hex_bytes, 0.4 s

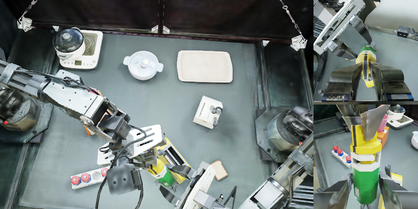R 28 659 101, -69 53 49, 56 -3 83, 38. L -1 594 117, 45 84 -29, -89 40 -23, 9. Camera 877, 2 91 41, 100 -2 0

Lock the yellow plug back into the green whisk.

8047F97F7802805829FFF82D7D17A77F57FC7F9871
